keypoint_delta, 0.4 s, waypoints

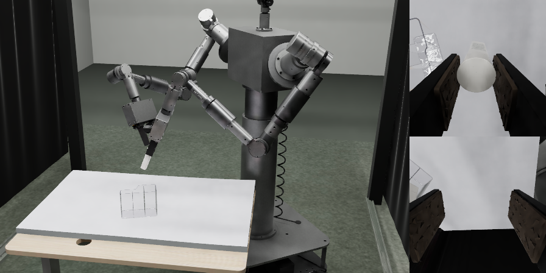R -213 672 1795, 34 89 -31, 47 12 87, 55. L -199 661 1663, -37 92 10, 11 -6 99, 25. Base. Camera 866, 0 34 94, 100 0 0

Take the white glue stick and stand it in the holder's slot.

R485487526495499493504501507 L426486438549517476564514488 B500500500
